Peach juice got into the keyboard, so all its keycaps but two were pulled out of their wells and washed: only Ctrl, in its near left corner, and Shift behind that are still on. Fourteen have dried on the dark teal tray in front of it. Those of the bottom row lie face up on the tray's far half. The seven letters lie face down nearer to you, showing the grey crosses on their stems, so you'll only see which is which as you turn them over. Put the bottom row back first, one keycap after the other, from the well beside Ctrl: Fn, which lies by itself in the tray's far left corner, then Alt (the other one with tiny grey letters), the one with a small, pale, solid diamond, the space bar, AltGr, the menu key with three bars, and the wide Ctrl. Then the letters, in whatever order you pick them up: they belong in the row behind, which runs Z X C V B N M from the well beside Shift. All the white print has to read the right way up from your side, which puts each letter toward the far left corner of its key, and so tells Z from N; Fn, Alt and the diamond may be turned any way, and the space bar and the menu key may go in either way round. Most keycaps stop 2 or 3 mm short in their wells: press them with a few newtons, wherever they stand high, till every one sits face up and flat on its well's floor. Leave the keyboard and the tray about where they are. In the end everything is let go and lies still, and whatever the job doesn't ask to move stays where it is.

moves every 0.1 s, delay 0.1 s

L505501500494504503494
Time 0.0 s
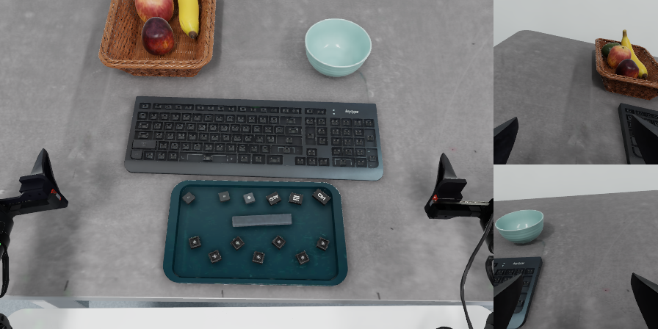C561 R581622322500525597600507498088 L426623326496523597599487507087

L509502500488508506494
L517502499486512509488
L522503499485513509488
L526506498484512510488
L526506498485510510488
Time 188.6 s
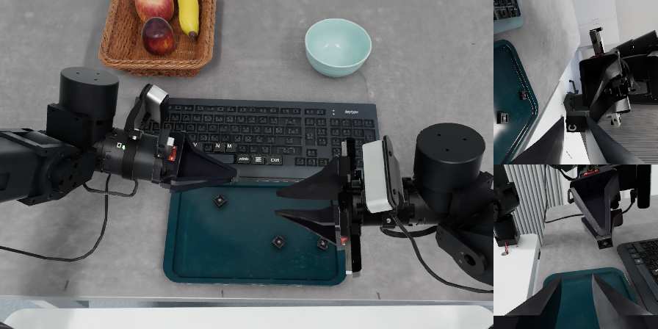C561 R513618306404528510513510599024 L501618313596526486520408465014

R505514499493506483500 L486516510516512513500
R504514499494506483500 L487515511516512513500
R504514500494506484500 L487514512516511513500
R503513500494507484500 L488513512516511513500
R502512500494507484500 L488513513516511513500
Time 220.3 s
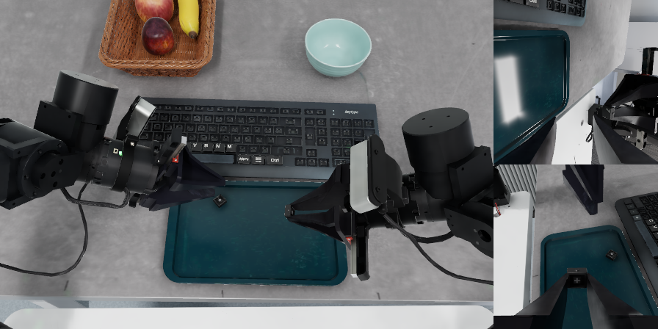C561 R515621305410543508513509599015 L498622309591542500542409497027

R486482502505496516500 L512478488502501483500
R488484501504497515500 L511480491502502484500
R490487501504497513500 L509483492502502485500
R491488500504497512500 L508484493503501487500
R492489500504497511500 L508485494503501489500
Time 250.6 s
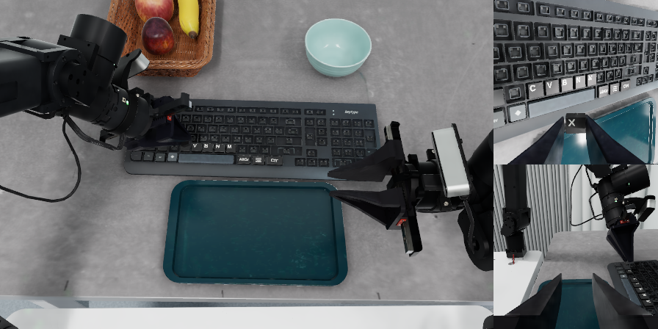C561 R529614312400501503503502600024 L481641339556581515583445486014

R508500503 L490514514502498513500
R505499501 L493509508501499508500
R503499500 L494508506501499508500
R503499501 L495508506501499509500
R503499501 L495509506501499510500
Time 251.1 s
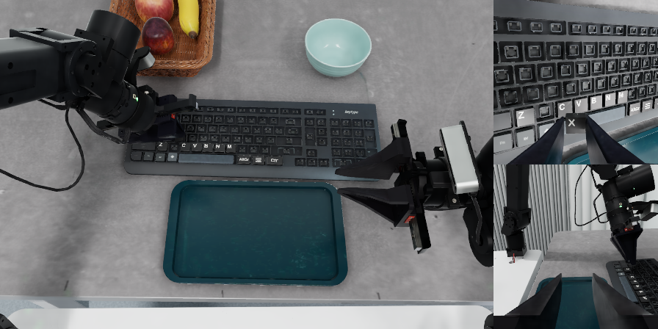C561 R531614313400501502502502600024 L478646344542589519591460486014

R503500501 L495508504501498509500
R502500501 L496507504500498508500
R503499501 L496507503501498511500
R505499502 L496508502502497514500
R505499502 L496507500501497513500
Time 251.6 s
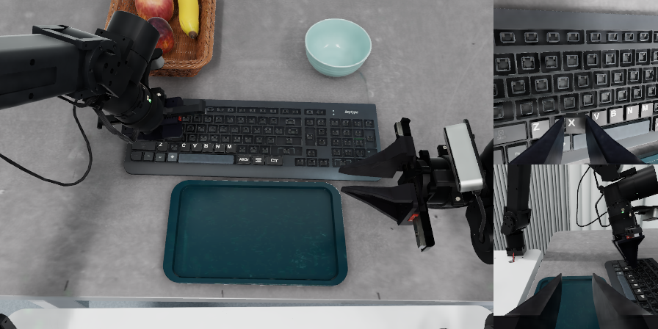C561 R533614313400501502502502600024 L476650346526594522596477486014

R502500501 L496505500500497508500
L497502500499498503500
hold
hold
hold
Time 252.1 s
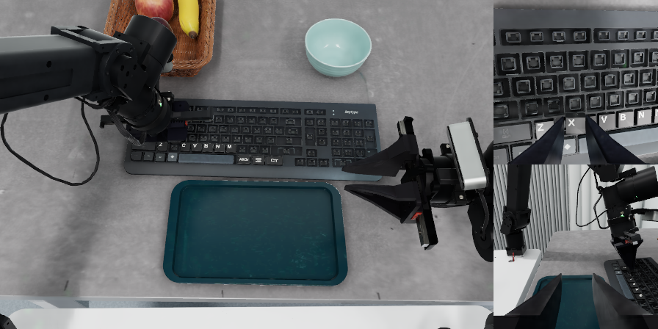C561 R533614314400501502502502600024 L475651346520595522598483487014

hold
hold
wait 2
L498503498
L498506497500499500500
L498506497
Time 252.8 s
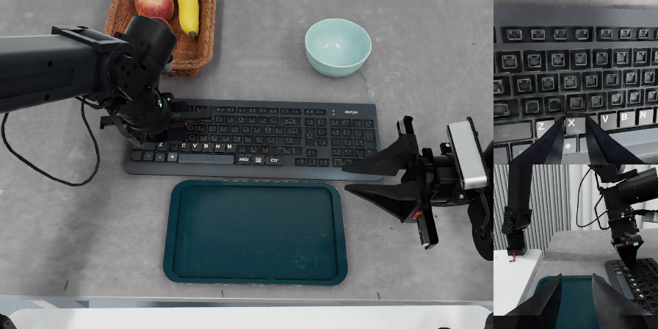C561 R533614314400501502502503600024 L475652345519596522598483488014

L498504498
L498503498
L498502498
L499500498
L497500498
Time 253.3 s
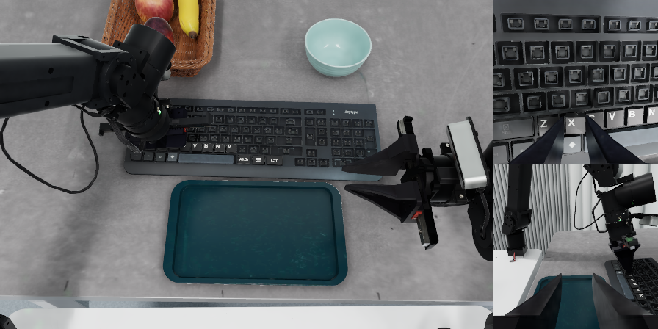C561 R533614314400501502502503600024 L474653344520596522598483488014

L496500498
L497500499
L498500499
hold
hold
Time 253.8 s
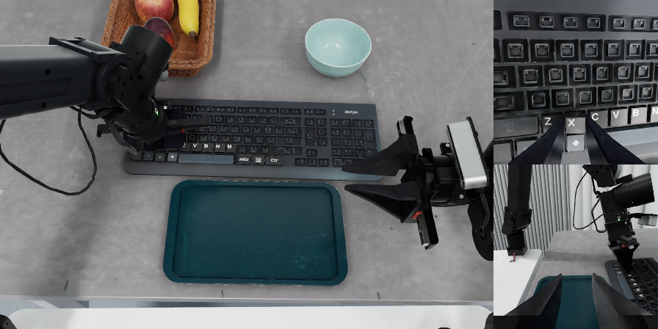C561 R533614314400501502502503600024 L473653344520595522598483489014

hold
hold
L499500499500500500514
L499501499500500501506
hold
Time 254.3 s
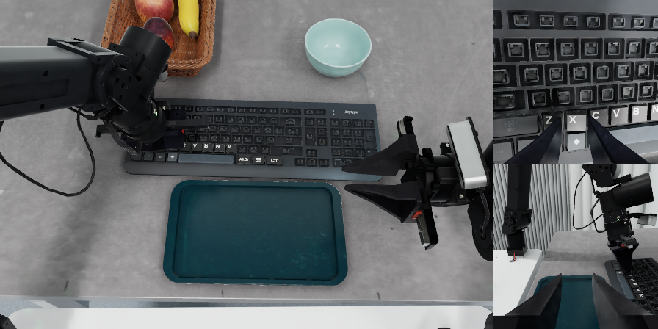C561 R533614314400501502502503600024 L473653344519596522598483488022

hold
hold
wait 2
L501499500495499505500
L502497500489499511500
L501496498486499514500
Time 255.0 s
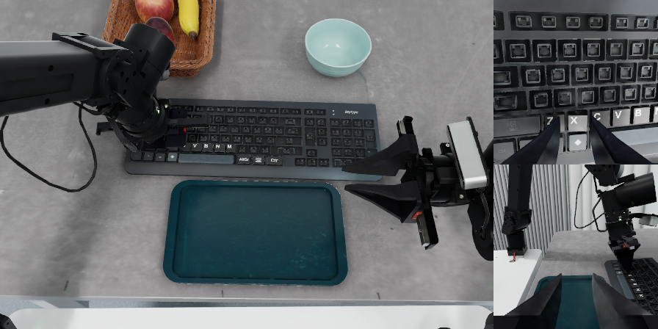C561 R533614314400501502502503600024 L473653345513598517599488489021

L499497495485499516500
L497499494490498511500
L496500493495498505500
L497499496
hold
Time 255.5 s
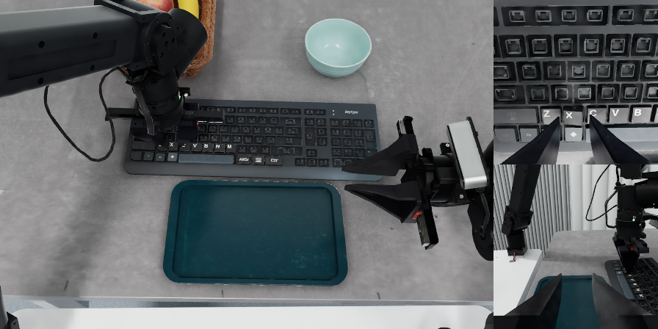C561 R533614314400501502502503600024 L473652343500600504600500490021

hold
hold
L500500501500500500494
L500502502500500500494
L500504502500500500490
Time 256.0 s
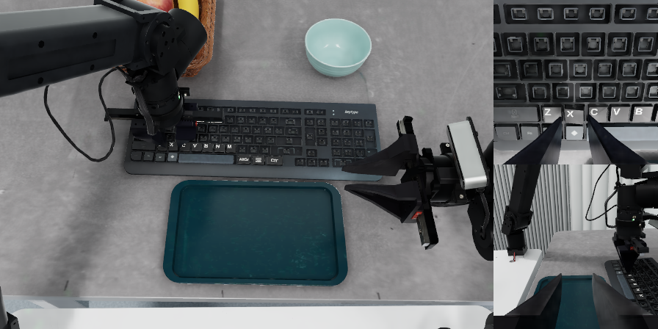C561 R533614314400501502502503600024 L473652343500600504600500491016

L500507501500500500492
L501508501
L500508500
L500506500
L500504499
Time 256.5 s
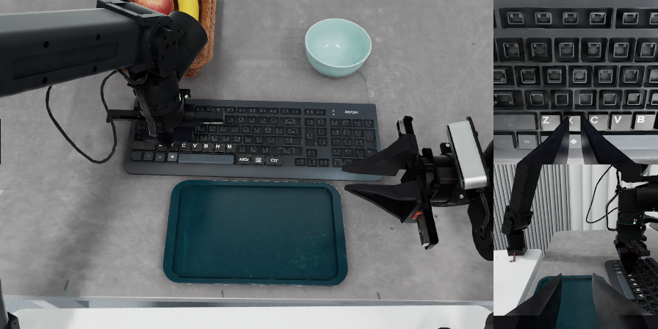C561 R533614314400501502502503600024 L473654344500600505600500491006

L500503499
L500503499
L499503499
L499503499
L500503499
L500503499
L498495498
L496488498
L487478495
L480469494
L471468492
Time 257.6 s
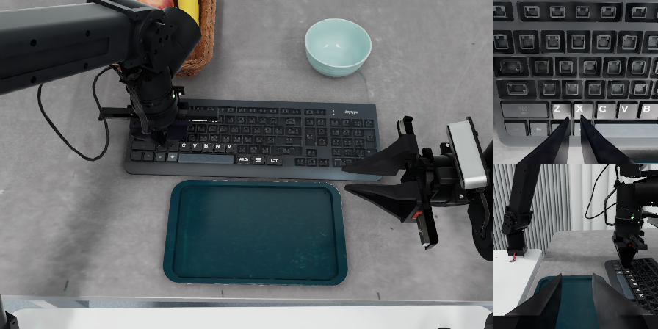C561 R533614314400501502502503600024 L469648342500600505600501492006

L465471488
L464475487
L469480489
L475485490
L480488492
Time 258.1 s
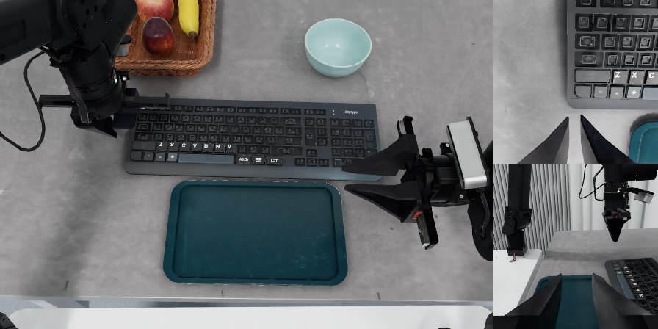C561 R533614314400501502502503600024 L453638338499600504600502493006

L484489493
L487491494
L490492495
L492494496
L496495497
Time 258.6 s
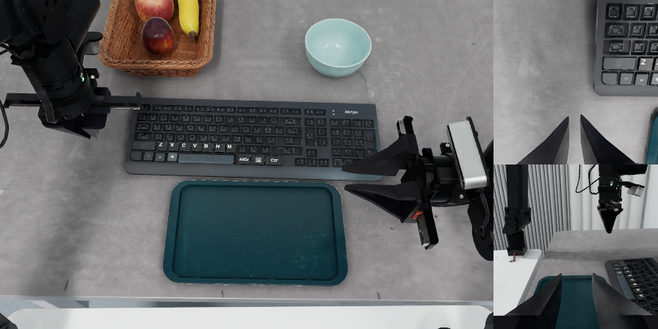C561 R533614314400501502502503600024 L446635336499600504600502492006

L497495497
L496495497
L495495497
L495495497
L497495497
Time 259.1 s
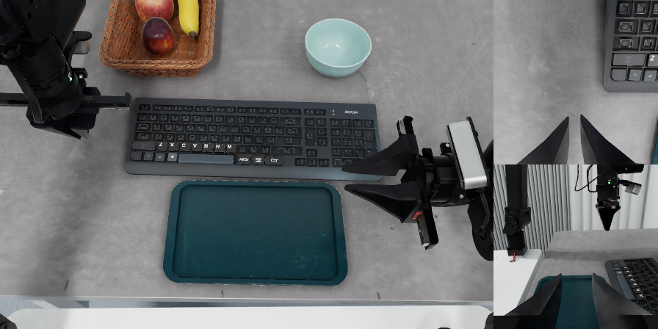C561 R533614314400501502502503600024 L443634335499600504600502492006

L499496498
L501497498
L502497499
L502497499
L502497499
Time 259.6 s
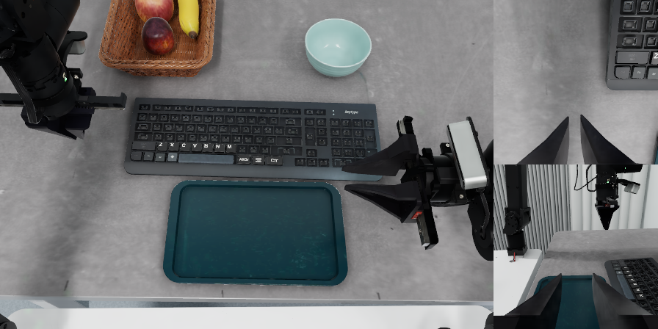C561 R533614314400501502502503600024 L442633335499600504600501492006

L501498500
hold
hold
hold
L500499500500500500524
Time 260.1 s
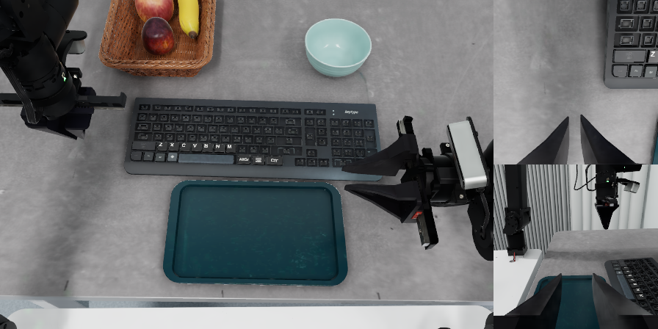C561 R533614314400501502502503600024 L443633334500600504600500491011

L500499500500500500524
L500499500500500500513
hold
hold
hold
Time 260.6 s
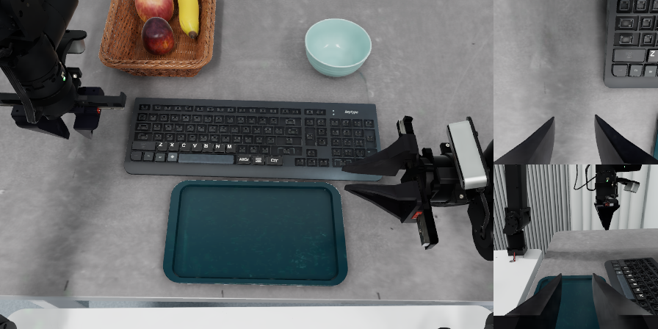C561 R533614314400501502502503600024 L443633334500600504600500491029

hold
hold
hold
hold
hold
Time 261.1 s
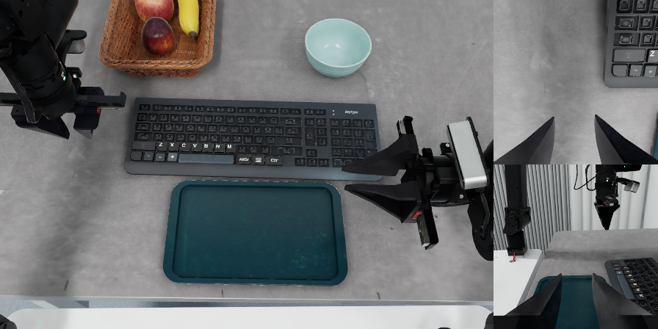C561 R533614314400501502502503600024 L443633334500600504600500491029

hold
hold
hold
hold
hold
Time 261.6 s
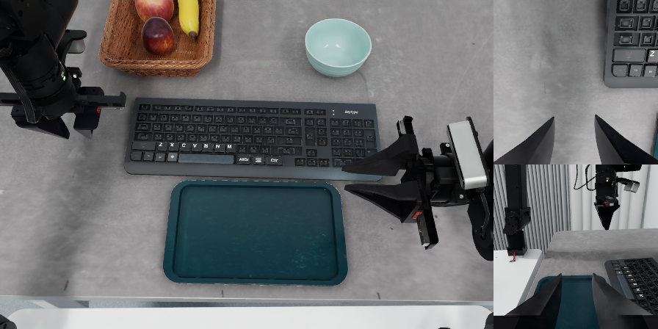C561 R533614314400501502502503600024 L443633334500600504600500491029

done
